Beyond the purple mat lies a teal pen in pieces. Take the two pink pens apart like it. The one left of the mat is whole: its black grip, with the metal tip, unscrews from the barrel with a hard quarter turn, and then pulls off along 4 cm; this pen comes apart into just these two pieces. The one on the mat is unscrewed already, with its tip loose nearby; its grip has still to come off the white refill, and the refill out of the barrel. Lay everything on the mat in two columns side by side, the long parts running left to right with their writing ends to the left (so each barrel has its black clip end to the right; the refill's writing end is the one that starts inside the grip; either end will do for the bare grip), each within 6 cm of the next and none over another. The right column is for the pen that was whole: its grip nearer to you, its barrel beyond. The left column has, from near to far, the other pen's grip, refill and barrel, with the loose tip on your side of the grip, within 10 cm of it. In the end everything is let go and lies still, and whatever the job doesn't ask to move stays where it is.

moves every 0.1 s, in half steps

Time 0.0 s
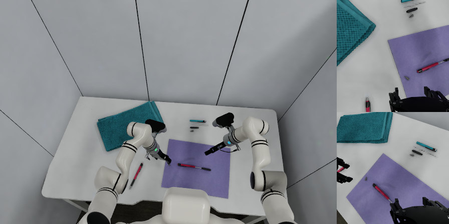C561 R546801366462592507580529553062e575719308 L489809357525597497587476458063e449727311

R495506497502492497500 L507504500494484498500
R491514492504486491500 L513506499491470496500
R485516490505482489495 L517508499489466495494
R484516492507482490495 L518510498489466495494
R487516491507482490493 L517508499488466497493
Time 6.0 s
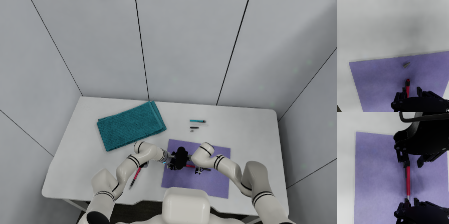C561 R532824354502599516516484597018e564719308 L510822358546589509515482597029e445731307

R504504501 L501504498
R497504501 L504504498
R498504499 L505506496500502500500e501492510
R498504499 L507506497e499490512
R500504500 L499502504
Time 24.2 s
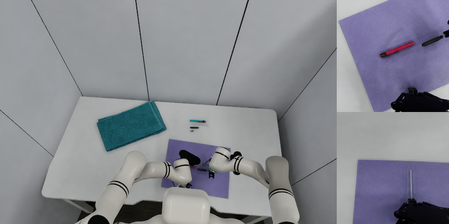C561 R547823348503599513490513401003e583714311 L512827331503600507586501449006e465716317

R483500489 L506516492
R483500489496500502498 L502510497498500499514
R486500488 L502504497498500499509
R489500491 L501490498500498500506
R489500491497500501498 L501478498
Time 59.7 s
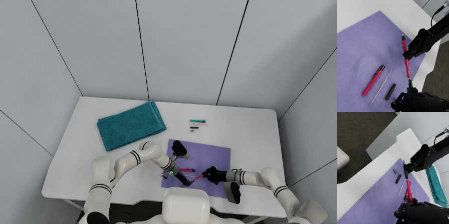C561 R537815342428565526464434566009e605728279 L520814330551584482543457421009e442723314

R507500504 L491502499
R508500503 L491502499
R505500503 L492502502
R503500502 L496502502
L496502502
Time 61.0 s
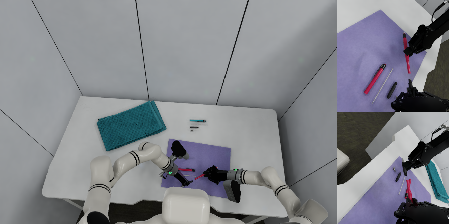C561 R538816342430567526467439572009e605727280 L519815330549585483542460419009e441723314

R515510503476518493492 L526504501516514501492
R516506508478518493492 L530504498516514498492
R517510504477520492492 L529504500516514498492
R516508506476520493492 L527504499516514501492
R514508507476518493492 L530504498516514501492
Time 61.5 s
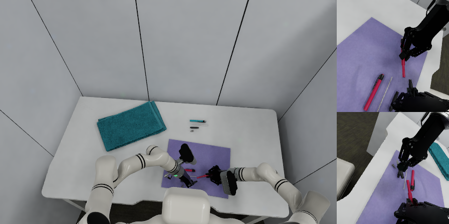C561 R542819342439576521481460590009e607723285 L525817331547588490532472410009e445723315

R516510506476518493492 L530504498516516498492
R514510504476520493492 L529504500516516498492
R515510503476520493492 L529506500516514501492
R514508504476518493492 L529504500516514501492
R515510503474518492492 L530502498517514499492
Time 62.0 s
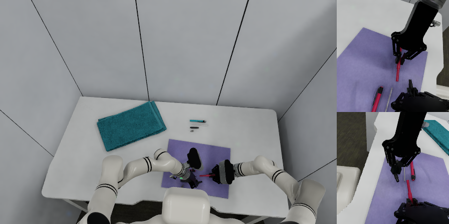C561 R547822342447584512498484599009e605719293 L530819332546589497521486403009e449723315

R509510501474520495492 L529504500517514499492
R506510502474520495492 L530504498516516498492e524490507
R503516499481512497492 L530504498514514500492e526488508
R497518501489506498492 L529502503516512501492
R493518496 L529504500517514499492
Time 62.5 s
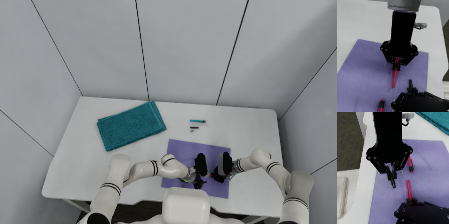C561 R549826342451587505510500599009e599719299 L536821333545589505510500400009e454722315

R492514497 L530504498517516499492
R494506498501498503514 L529506500516514501492
R494502498501498503508 L530504498514514500492
R501492498500500500506 L528504497514514500492
R507482497 L527506499517514499492e527494499
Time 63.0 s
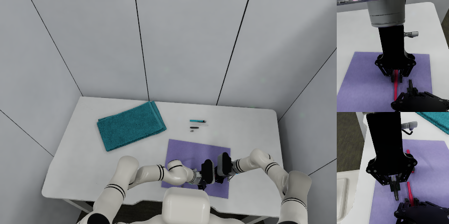C561 R548826342450587505510500599018e598719299 L541823333545588512498514401009e460722314

R520482499 L528506497517516499492e527496496
R530488498 L532504499516516498492
R529488496 L521512497510510499492
R526488498 L515518496507506500492
R526488498e515500488 L511516495
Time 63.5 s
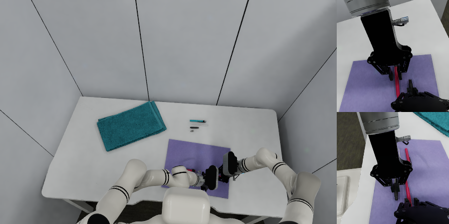C561 R554822342451587505510500599018e604717298 L546826334547587517490524404009e465723312

R524488497e513500487 L507514493
R525492491 L504508493500502500514
R525490495 L503502495499500502508
R520482499 L496488495500500500505
R514476497 L486480496
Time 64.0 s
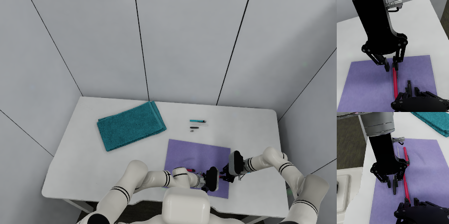C561 R559818341451587505510500599018e608715295 L546826333547587517490524404017e464722312

R517462497 L471464504
R524452497 L457452510
R530446498498500499506 L453444512502502501506
R530444498500500500506 L451444516502500501506
R527444499501500498509 L453444512502500501509e436480520
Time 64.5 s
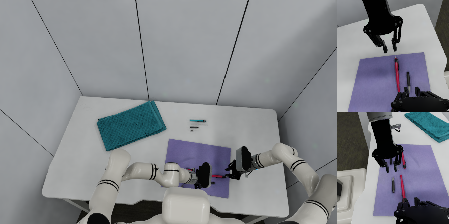C561 R564806341450587505510500599023e616707293 L537813334547587517489524404022e451717319

R526446498501500498506 L453446512502500501506e440480515
R523456498500500500507 L460458507500500500506
R518466498 L468466508
R509482497 L482480505
R503492499 L493492503
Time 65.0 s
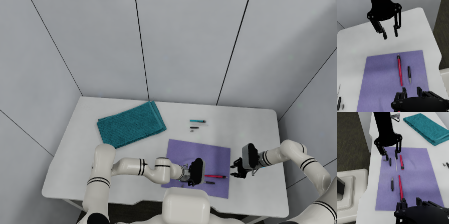C561 R568797340451587505510500599030e620701291 L529804335547587517489525404029e441713322

hold
Re498508496
Re498508496
R499504494
hold
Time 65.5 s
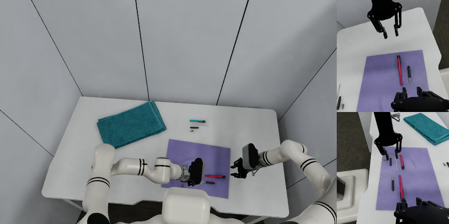C561 R568797340451587505510501599030e620702291 L529804335547587517489525404029e441713322

hold
hold
hold
hold
hold
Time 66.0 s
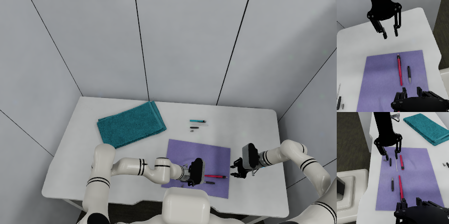C561 R568797340450587505510500599030e620702291 L529804335547587517489525404029e441713322

hold
hold
hold
hold
hold
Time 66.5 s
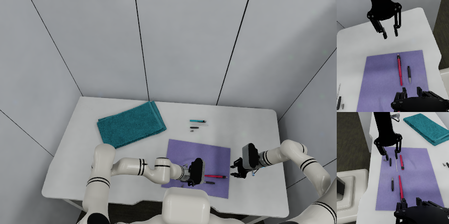C561 R568797340450587505510500599030e620702291 L529804335547587517489525404029e441713322

hold
hold
hold
hold
hold
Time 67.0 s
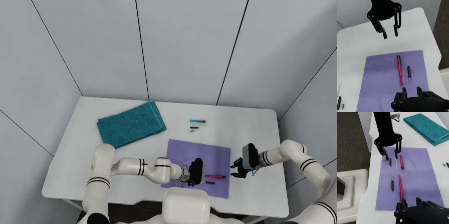C561 R568797340450587505510500599030e620702291 L529804335547587517489525404029e441713322

done
